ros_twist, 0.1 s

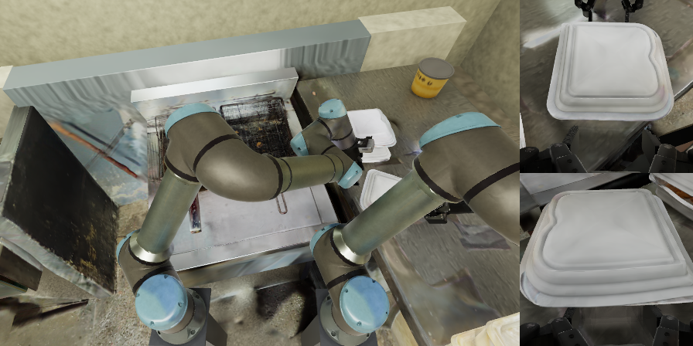R 362 -555 23, 26 62 -74, 92 -39 0, 69. L 451 -342 91, -20 -46 -87, -92 39 1, 69. Camera -150 -7 982, 57 2 -82, 1 -100 -1

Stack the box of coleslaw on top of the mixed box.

right_twist: {linear: {x: 0.002, y: 0.005, z: 0.000}, angular: {x: 0.04, y: 0.00, z: -0.02}}
right_gripper: {position: 0.069}
left_twist: {linear: {x: 0.000, y: 0.000, z: 0.000}, angular: {x: 0.00, y: 0.00, z: 0.00}}
left_gripper: {position: 0.069}
